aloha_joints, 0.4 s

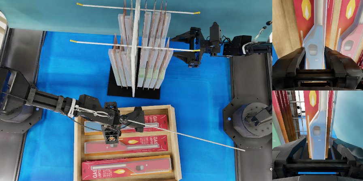R joints -65 18 47 113 77 -156, 255 -141 149, 2 100 -4, 100 -2 0, 50. L joints -7 19 18 0 53 -14, -47 77 38, 0 1 -100, -99 -13 0, 36. Camera -141 -16 916, 27 1 -96, 6 -100 1
[-0.122, 0.337, 0.318, -0.002, 0.923, -0.242, 0.51, -1.143, 0.316, 0.812, 1.965, 1.347, -2.729, 0.71]

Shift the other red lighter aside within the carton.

[-0.121, 0.310, 0.305, -0.002, 0.959, -0.241, 0.00, -1.097, 0.219, 0.850, 1.837, 1.247, -2.598, 0.72]
